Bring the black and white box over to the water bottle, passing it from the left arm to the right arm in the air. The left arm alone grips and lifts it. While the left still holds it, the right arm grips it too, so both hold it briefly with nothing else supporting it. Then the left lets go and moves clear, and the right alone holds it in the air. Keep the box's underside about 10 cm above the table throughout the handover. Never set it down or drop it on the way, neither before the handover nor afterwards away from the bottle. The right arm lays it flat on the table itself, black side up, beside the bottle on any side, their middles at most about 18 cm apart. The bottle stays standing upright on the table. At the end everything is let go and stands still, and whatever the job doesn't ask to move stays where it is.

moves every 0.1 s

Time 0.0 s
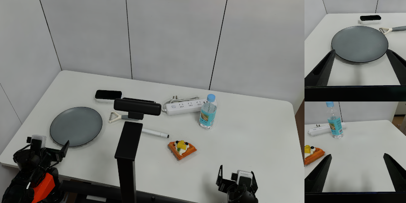C546 R573714372522510597597505478094 L410718407518515597598501481094

L503499503497502502500
L506498506494503505500
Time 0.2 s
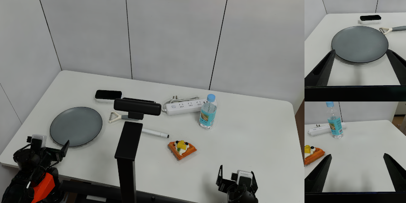C546 R573714372522510597597505478094 L410718407518515597598502481094

L512498512489507508500
L514497518485508510500
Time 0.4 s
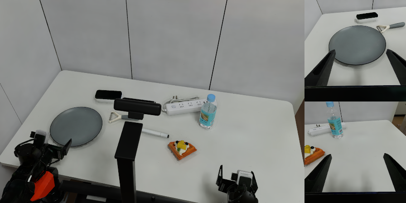C546 R573714372522510597597505478094 L414716409524522594596508473094

L515499524482510511500
L512502529481509511500
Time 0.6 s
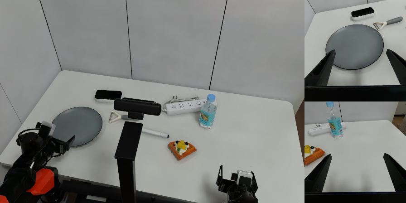C546 R573714372522510597597505478094 L417714413530531590593513465094

L514506533481513509500
L508507537481510508500
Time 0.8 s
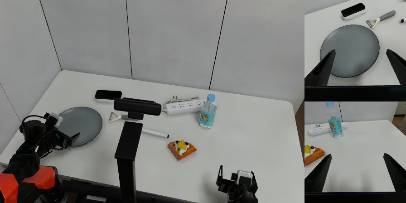C546 R573714372522510597597505478094 L421714417536538585588515455094

L504510541481509507500
L508511542482513505500
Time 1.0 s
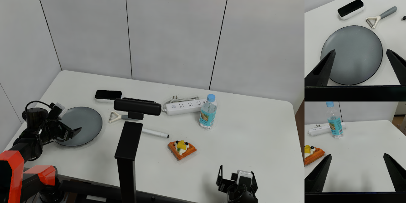C546 R573714372522510597597505478094 L422713425541549577582516446094

L504512529485508503500
L501514529487507502500
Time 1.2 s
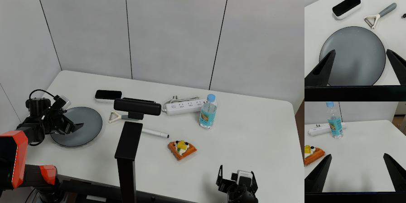C546 R573714372522510597597505478094 L423714430544555571579514441094

L504511532489512502500
L502509531490509501500
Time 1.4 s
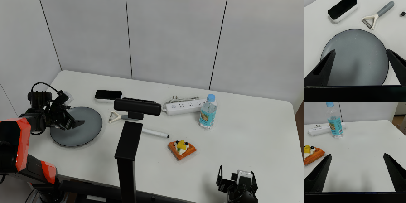C546 R573714372522510597597505478094 L424715435549558565573513433094

L501513533489508501500
L502514535489511501500
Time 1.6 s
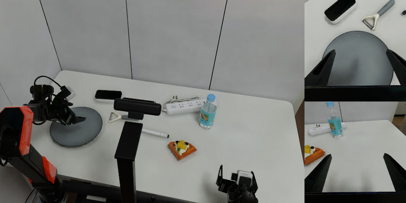C546 R573714372522510597597505478094 L425716440552562559569510428094

L502512535491511501500
L501515535490510500500
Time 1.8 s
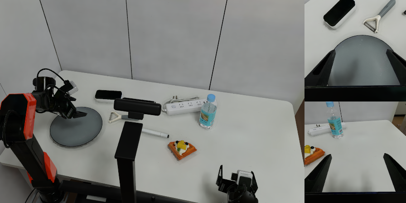C546 R573714372522510597597505478094 L426716447556564552562509422094

L502515537490511500500
L502515538491511500500
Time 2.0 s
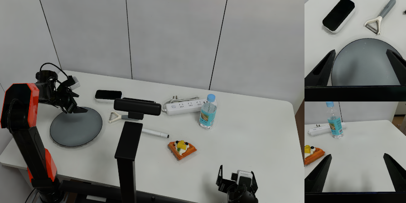C546 R573714372522510597597505478094 L427717454561567543553505416094

L503517538492511500500
L505517538492512500500
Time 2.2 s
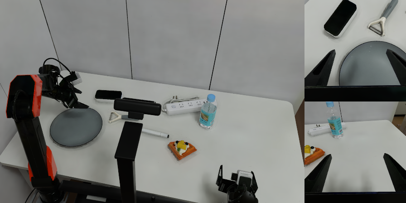C546 R573714372522510597597505478094 L427718461564568536546503411094

L506517539493512500500
L507518539494513499500
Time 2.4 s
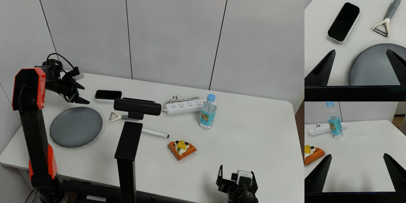C546 R573714372522510597597505478094 L428719468566569529538502408094

L508520538494513499500
L508521536494512500500
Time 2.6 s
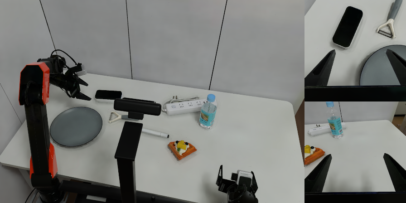C546 R573714372522510597597505478094 L430720475569569521529500404094

L506519524495507500500
L505520519496506500500
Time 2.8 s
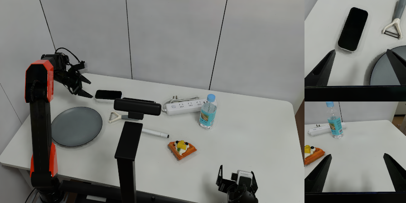C546 R573714372522510597597505478094 L431723479570570517525499403094

L505517516497508500500
L506513518500507500500
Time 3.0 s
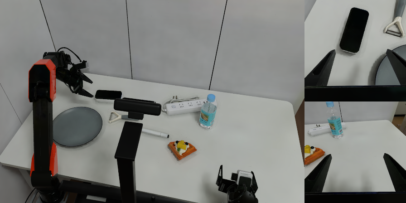C546 R573714372522510597597505478094 L431724482570570514519500402094

L505515515498505500500
L504513511498505500500
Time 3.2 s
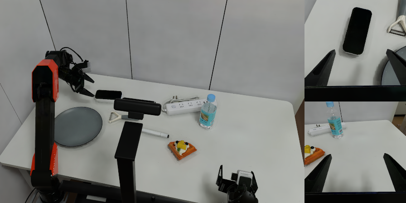C546 R573714372522510597597505478094 L432725484571570511516499401094

L503510508499503500500
L502511506499502500500
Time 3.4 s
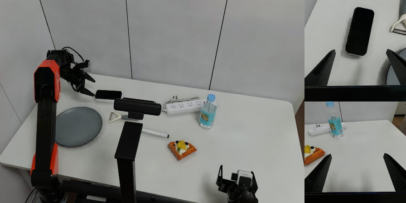C546 R573714372522510597597505478094 L433727486571570510514500401094

L502509504499503500500
L502507505500503500500
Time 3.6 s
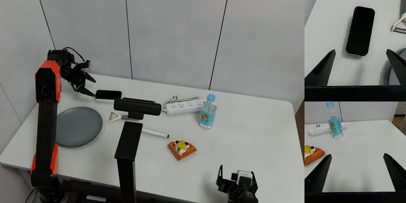C546 R573714372522510597597505478094 L433727487571570509512500401094

L503509506500503499500
L503510506500503500500
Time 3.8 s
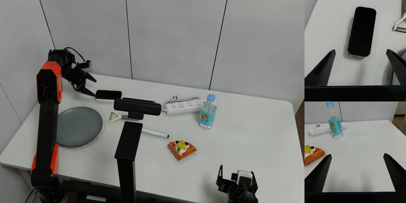C546 R573714372522510597597505478094 L433728488571570508511501401094

L502508504
L501506501
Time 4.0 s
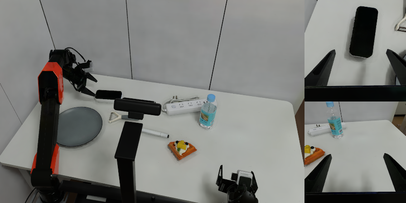C546 R573714372522510597597505478094 L434729489571570507509501400094

L501504499
L501502499
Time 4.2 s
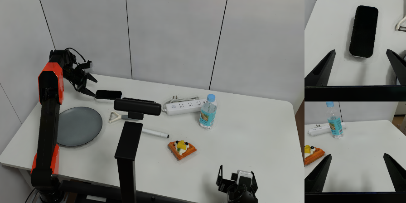C546 R573714372522510597597505478094 L434729489571570507509501400094

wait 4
L504508499
L509516499
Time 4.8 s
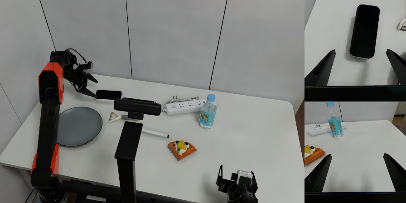C546 R573714372522510597597505478094 L434732489571570507509501400094

L508511497
L508507496
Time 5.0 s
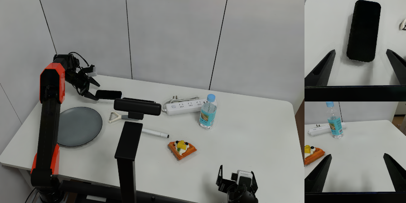C546 R573714372522510597597505478094 L436735489571570506509500400094

L507506499
L508509498
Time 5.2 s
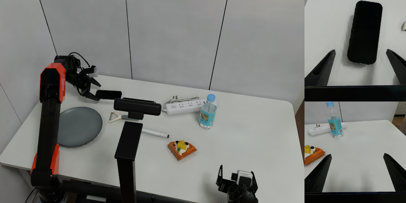C546 R573714372522510597597505478094 L437737489571570507509501400094

L507508498
L506506499
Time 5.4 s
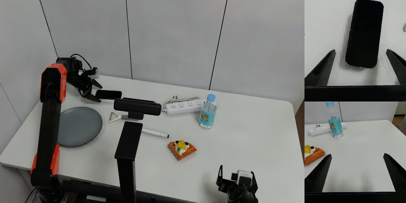C546 R573714372522510597597505478094 L439739488571570507509500400094

L505505499
L504505499
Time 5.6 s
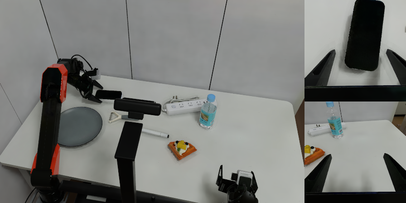C546 R573714372522510597597505478094 L439740488571570507509501400094

L504505499
L504504500
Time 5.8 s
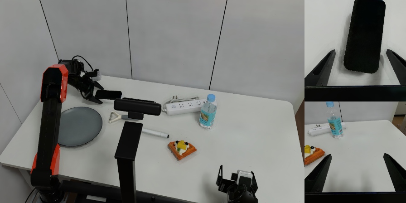C546 R573714372522510597597505478094 L440741488571570507509501400094

L503502500
hold
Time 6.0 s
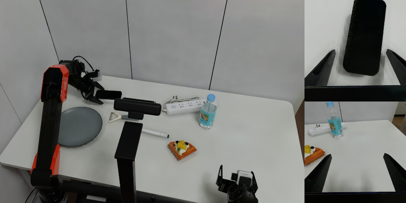C546 R573714372522510597597505478094 L441742488571570507509501400094

hold
hold
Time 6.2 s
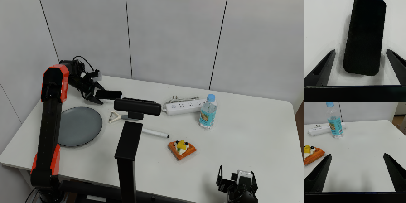C546 R573714372522510597597505478094 L441742488571570506509501400094

L500499500500499500460
L500499500500499500460
